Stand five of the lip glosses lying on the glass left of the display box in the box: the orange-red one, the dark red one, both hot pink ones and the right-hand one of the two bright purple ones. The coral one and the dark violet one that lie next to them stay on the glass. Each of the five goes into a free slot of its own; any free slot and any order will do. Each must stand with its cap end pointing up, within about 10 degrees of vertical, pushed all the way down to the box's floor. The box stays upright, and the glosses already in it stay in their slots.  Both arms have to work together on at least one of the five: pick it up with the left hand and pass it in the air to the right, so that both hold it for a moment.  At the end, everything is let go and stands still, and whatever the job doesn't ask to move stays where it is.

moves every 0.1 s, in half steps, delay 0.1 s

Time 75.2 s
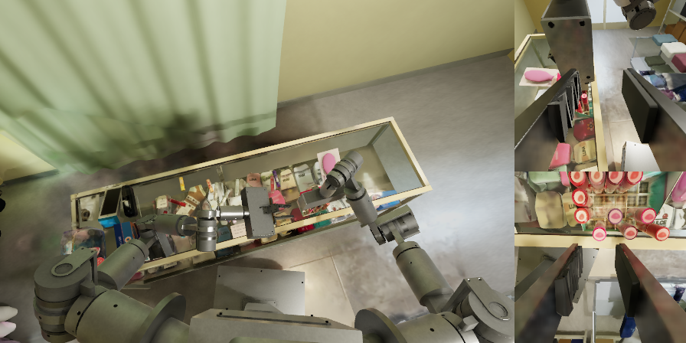C568 R564785326500600500596500529026e618759294 L535747311589543514516499401032e405766301

hold
hold
hold
hold
hold
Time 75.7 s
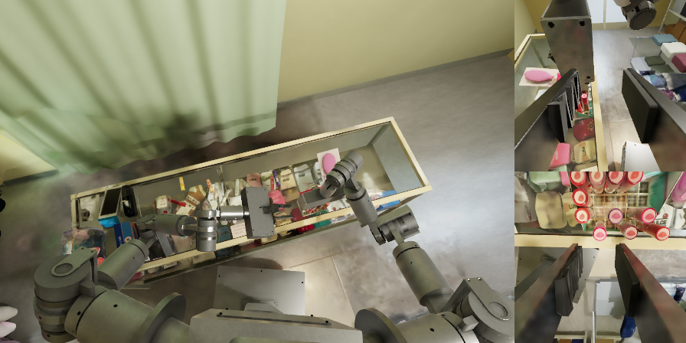C568 R564784326500600500596500529026e618759294 L535747311589543514516499401032e405766301

hold
hold
hold
hold
hold
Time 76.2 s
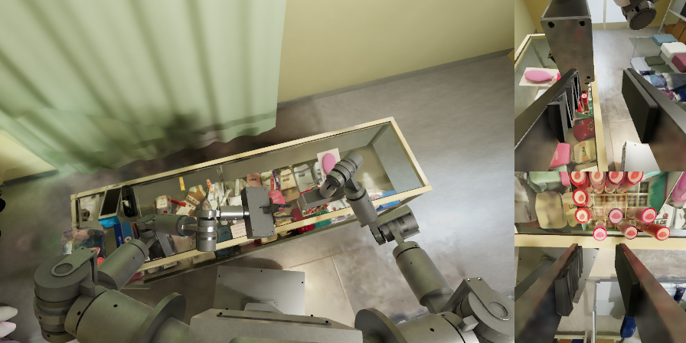C568 R564784326500600500596500529026e617759294 L535747311589543514516499401032e405766301

hold
hold
hold
hold
hold
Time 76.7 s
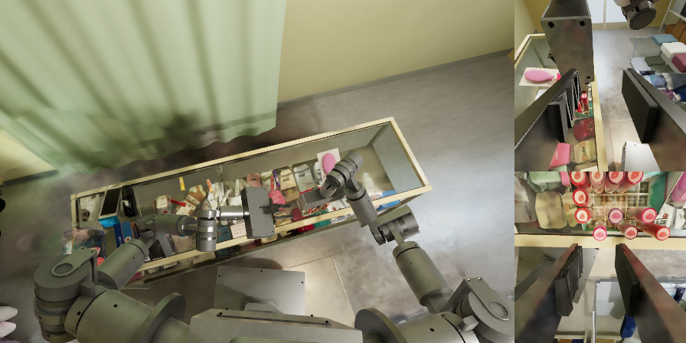C568 R564784326500600500596500529026e617759294 L535747311589543514516499401032e405766301

done
